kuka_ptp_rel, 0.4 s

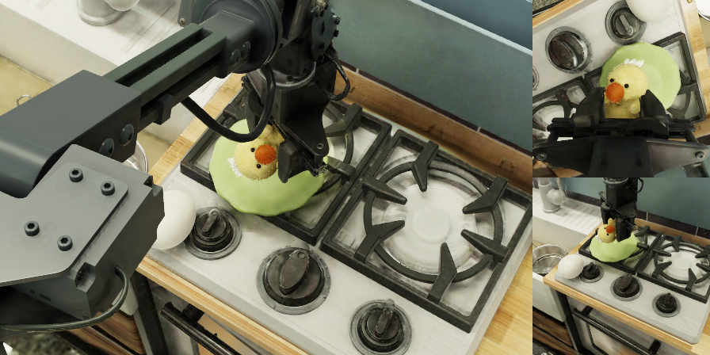R joints 5 7 19 2 62 29, 304 30 82, -1 0 -100, 44 90 0, 32. Camera -6 -142 598, 46 27 -84, 51 -86 0

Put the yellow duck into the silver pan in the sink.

PTP_REL {A1 9.32, A2 -0.12, A3 -0.50, A4 0.12, A5 0.68, A6 18.38}
GRIP(25.3)
